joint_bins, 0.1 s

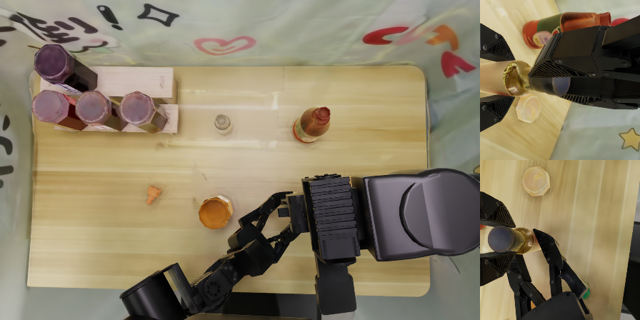R joints -34 -46 91 -127 65 -14 82, 124 -91 168, 1 0 -100, -16 99 0, 31. L joints 28 18 -46 -80 -12 -17 8, 114 -87 95, 58 -66 -48, -75 -66 0, 44. Camera 161 4 785, 7 4 -100, 3 -100 -4

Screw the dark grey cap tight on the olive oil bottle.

127 128 128 129 127 127 128 0 128 128 128 128 128 128 128 0
